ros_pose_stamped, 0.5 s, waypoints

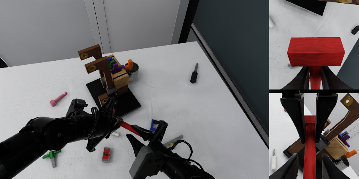R 259 -79 174, 80 56 -22, 54 -52 66, 28. L 299 -34 174, 35 -57 -74, 54 -52 66, 15. Camera 81 -54 646, 57 -9 -81, -16 -99 0
right_pose: {position: {x: 0.2587, y: -0.0786, z: 0.1739}, orientation: {x: 0.609, y: 0.488, z: 0.624, w: 0.044}}
right_gripper: {position: 0.0276}
left_pose: {position: {x: 0.2994, y: -0.0341, z: 0.1742}, orientation: {x: 0.870, y: 0.337, z: 0.067, w: 0.352}}
left_gripper: {position: 0.0153}

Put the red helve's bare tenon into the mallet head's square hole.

right_pose: {position: {x: 0.2426, y: -0.0901, z: 0.1739}, orientation: {x: 0.613, y: 0.488, z: 0.620, w: 0.041}}
right_gripper: {position: 0.0288}
left_pose: {position: {x: 0.2998, y: -0.0336, z: 0.1741}, orientation: {x: 0.872, y: 0.334, z: 0.067, w: 0.352}}
left_gripper: {position: 0.0000}
